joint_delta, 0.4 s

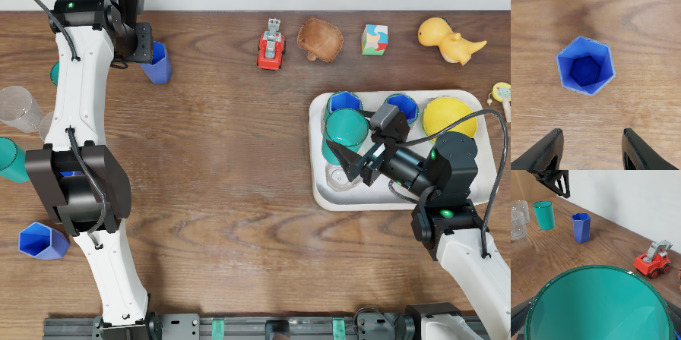R joints 5 69 30 23 -43 -10, 335 -112 233, 65 73 -21, 74 -67 -1, 73. L joints 3 128 125 -62 7 4, 530 272 181, 42 -8 -91, -4 -100 7, 38. Camera 35 51 906, 32 -1 -95, -1 -100 1

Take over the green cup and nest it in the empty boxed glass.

R423500460526405470487 L510606626478449445500
